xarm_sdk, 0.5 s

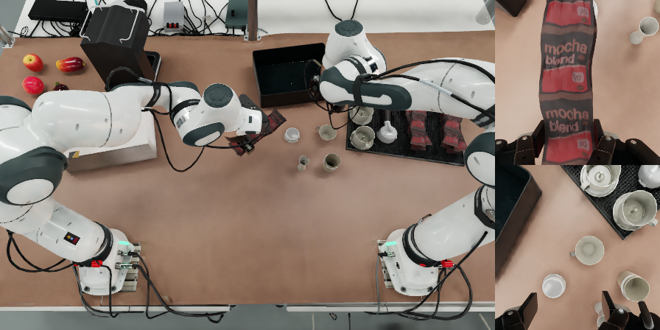R 457 -238 220, 0 -3 -100, -76 -65 1, 76. L 320 48 194, 13 -14 -98, -76 -64 -1, 57. Camera -191 18 1187, 40 1 -92, 0 -100 -1
right.set_servo_cartesian([456.8, -238.3, 219.8, 179.2, -1.4, -49.7])
right.set_gripper_position(718)
left.set_servo_cartesian([320.2, 48.3, 194.2, -179.5, -11.3, -50.0])
left.set_gripper_position(536)

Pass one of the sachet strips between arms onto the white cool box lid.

right.set_servo_cartesian([452.7, -331.6, 208.7, 179.8, -0.1, -45.1])
right.set_gripper_position(720)
left.set_servo_cartesian([331.2, 111.5, 195.0, -180.1, -12.5, -39.9])
left.set_gripper_position(160)
